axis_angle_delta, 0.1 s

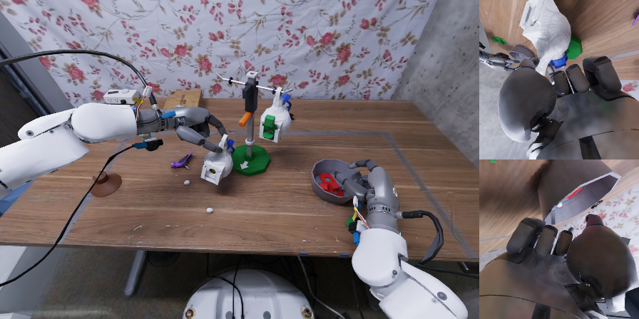R 490 -262 89, 79 29 -53, -40 91 -9, 36, tips -42 -137 236, -41 -183 236, -13 -138 139, 5 -143 129, 24 -148 124. L 519 80 158, -26 -61 -75, 96 -20 -17, 20, tips -54 153 223, -54 183 224, -25 148 130, -6 152 122, 13 163 111. Camera 111 24 538, 69 1 -73, 0 -100 -1

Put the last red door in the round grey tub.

right position: -0.1 0.0 0.8; rotation: -0.83 -0.03 0.55 0.2; gripper: 4.0; index: 0.0 0.1 0.0; middle: 0.0 0.0 0.0
left position: 0.0 0.0 0.0; gripper: 0.0; thumb: 0.0 0.0 0.0; index: 0.0 -0.1 0.0
